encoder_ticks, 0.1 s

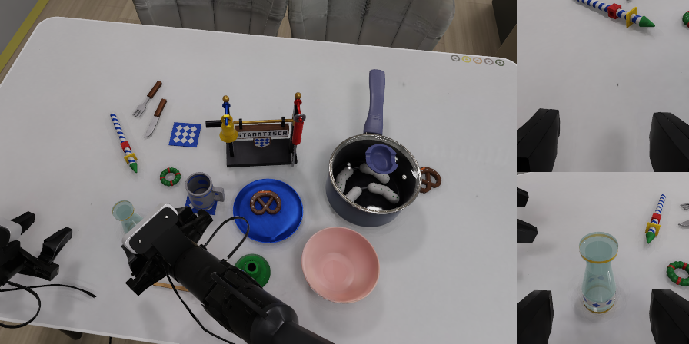R joints 55 118 -70 -7 -16 5, 313 173 105, 47 75 -46, 85 -53 -1, 61. L joints 41 92 -19 63 -45 -15, 307 367 68, 83 -13 -55, -23 -96 -13, 56. Camera 116 -37 698, 49 7 -87, 14 -99 0
2678,3385,1249,1972,1864,2105,61,2510,3095,1836,2766,1534,1873,56

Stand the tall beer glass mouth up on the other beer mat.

2675,3408,1226,1952,1799,2115,61,2524,3095,1828,2743,1548,1882,57
